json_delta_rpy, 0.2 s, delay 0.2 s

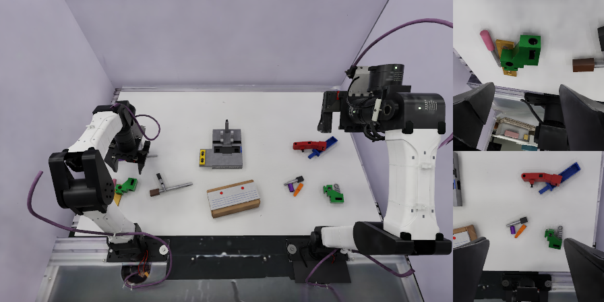R 277 -307 343, 63 -1 -78, 0 -100 1, 90. L 264 362 100, -10 17 -98, -6 -99 -16, 83. Camera -109 13 853, 51 -1 -86, -1 -100 1

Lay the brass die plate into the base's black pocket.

{"left": {"position": {"x": -1.3, "y": -0.2, "z": -0.8}, "rotation": {"roll": 0.0, "pitch": 0.2, "yaw": 0.0}}}
